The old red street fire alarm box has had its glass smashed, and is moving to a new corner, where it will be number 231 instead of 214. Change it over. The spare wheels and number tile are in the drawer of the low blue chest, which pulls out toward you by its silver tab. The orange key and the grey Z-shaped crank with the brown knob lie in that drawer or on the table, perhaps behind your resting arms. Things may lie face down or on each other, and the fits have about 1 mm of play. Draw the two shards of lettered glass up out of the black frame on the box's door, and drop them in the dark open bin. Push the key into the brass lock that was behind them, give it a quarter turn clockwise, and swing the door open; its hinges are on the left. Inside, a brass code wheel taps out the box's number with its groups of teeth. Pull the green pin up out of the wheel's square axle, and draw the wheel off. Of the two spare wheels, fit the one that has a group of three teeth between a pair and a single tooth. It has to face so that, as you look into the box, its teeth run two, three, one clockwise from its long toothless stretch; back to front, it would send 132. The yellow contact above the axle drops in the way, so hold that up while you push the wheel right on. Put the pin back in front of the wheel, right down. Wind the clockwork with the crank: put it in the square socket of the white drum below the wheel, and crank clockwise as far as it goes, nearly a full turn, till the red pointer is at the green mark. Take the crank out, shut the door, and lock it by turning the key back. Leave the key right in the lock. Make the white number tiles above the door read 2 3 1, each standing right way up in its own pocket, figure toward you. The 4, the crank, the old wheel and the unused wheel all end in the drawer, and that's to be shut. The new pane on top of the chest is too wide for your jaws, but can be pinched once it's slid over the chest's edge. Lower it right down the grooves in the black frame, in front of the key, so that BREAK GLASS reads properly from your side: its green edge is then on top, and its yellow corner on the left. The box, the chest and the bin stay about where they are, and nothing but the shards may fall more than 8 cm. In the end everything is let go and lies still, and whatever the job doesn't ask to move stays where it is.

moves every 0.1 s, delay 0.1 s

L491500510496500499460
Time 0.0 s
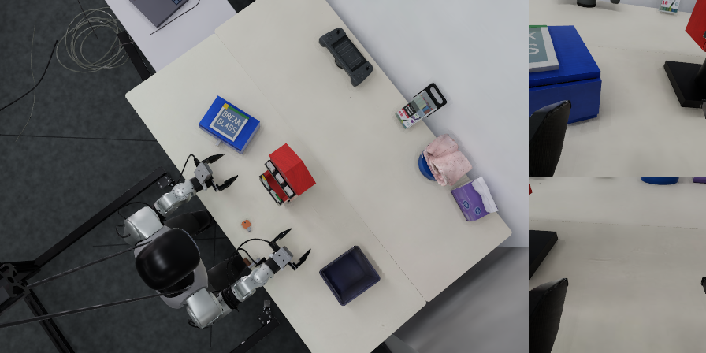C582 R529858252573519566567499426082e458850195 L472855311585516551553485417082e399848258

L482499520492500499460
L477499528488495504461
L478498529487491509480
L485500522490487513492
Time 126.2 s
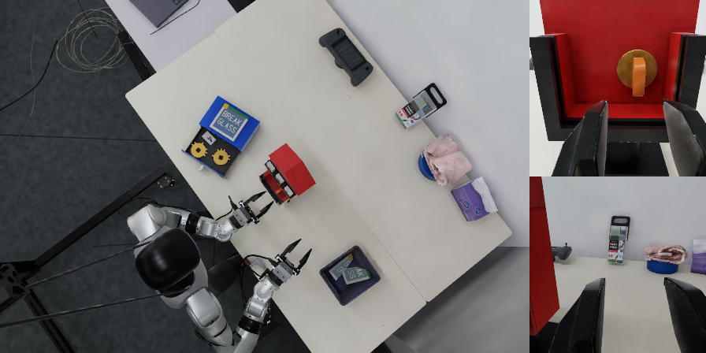C582 R530825247566485574575499434034e479831172 L503844284580484558559500419033e423851268

L500497499
L500497499
L500497499
L500497500
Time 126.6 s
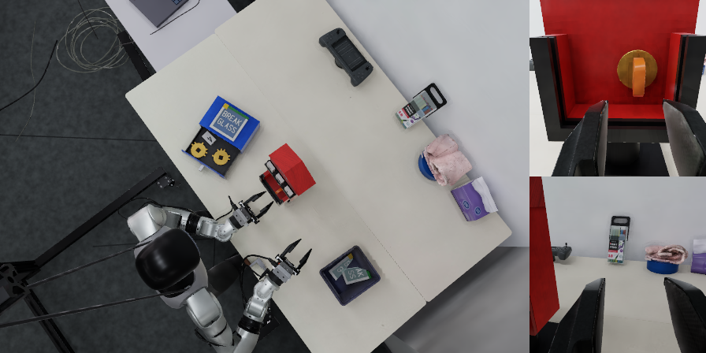C582 R530825247566485574575499434034e479831172 L503844284580483558559501419033e423851268

hold
hold
hold
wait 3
L504499501500500500485
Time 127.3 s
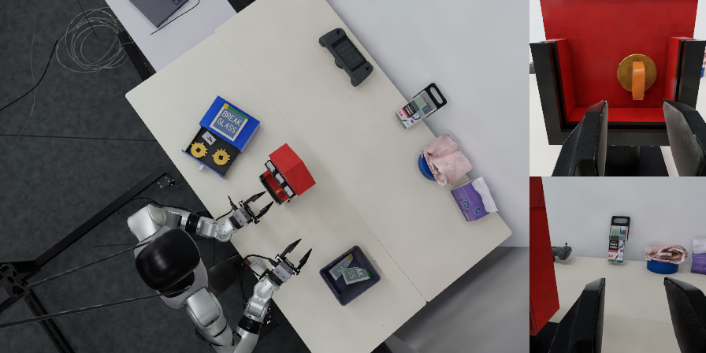C582 R530825247566485574575499434034e479831172 L503843284580483558559501419033e424851268

L507498502500501500485
L510498503500501501492
L510500505500501501500
L510500507
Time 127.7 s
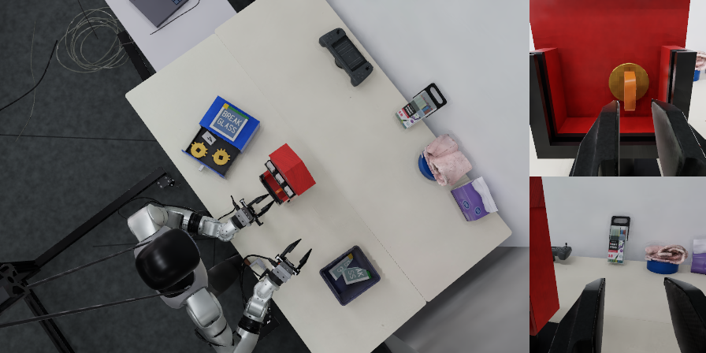C582 R530825247566485574575499434034e479831172 L507841284581481556557502418018e426850269

L509501508
L508501508
L504501506
L505501506
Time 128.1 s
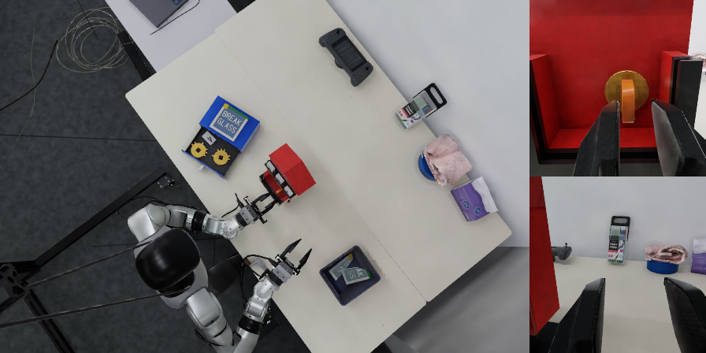C582 R530825247566485574575499434034e479831172 L509841285581481556557501418018e428850270

L507500508
L509500509
L506501507
L503502505
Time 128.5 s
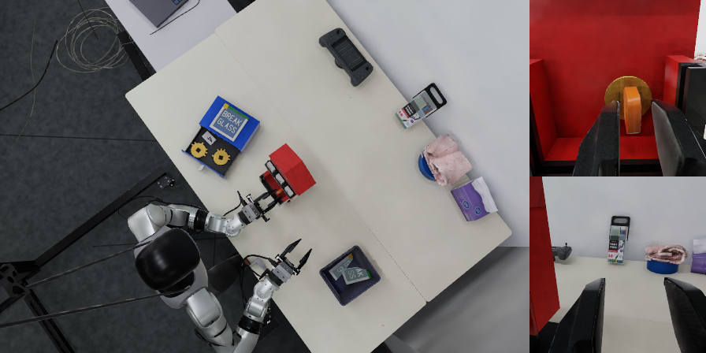C582 R530825247566485574575499434034e479831172 L511841287581481556557502418018e430849270

L501501504
L500501503
L500501502
L500500502
L500501502
L500501502
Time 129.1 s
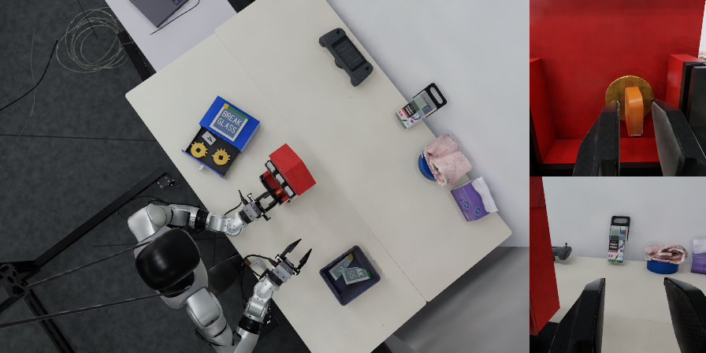C582 R530825247566485574575499434034e479831172 L511841288581482556557502418018e430849270

L500500501499500500482
L501500501499500500482
L502499499500501500493
L501500499500501500493
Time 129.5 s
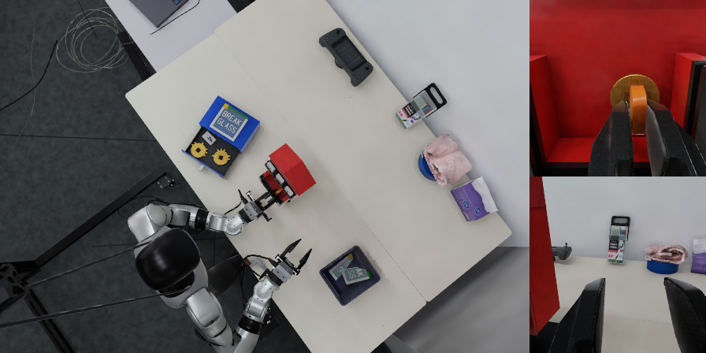C582 R530825247566485574575499434034e479831172 L511841288580482557558501419007e430849271

L501500499500501500493
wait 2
L501499499507501505493
L501499499514500510493
L501500498519500513493
L501500498520500514493
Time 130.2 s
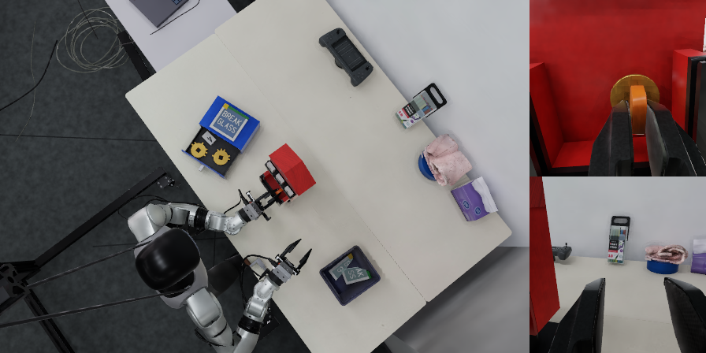C582 R530825247566485574575499434034e479831172 L511841288582483555557516419007e430849272

L501500499520500514493
L501500499520500514493
L501500499520500514493
L501499499521500514493
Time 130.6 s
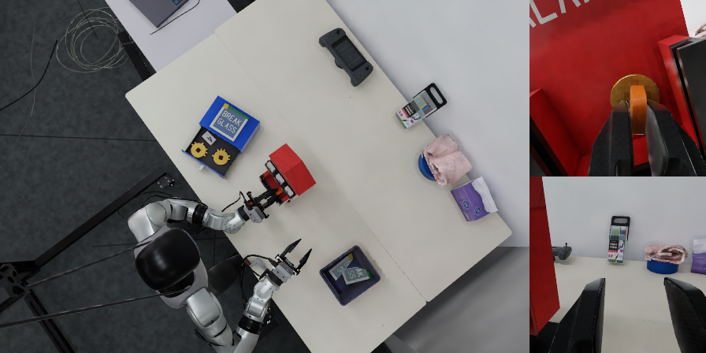C582 R530825247566485574575499434034e479831172 L511841288585484551552543426007e430848276

L501500499520500514493
L501500499520500513493
L501499499520500513493
L501499499520500514493
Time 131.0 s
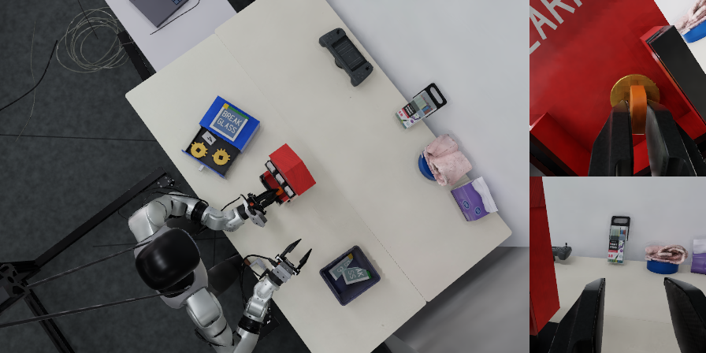C582 R530825247566485574575499434034e479831172 L511841288587487548543567440007e431846280

L501499499520500514493
L500499500520500513493
L500499500520500513493e505495507
L500499500519499513493e506494507
